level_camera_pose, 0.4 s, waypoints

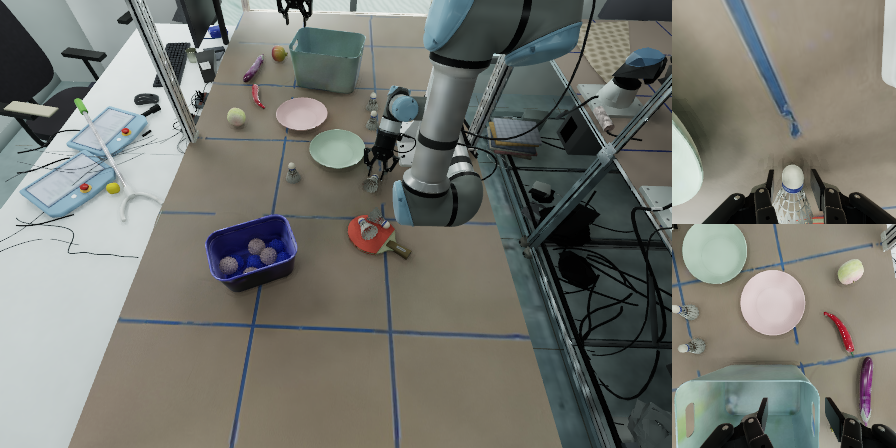R -154 672 1469, 0 100 1, -98 0 22, 70. L 166 967 912, -21 86 -46, 92 0 -40, 47. Camera 988, 1 82 58, 100 -1 0
R462668617500600501402500522070 L541742478479586454592500460047

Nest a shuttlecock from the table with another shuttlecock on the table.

L541742478479586454592500460000
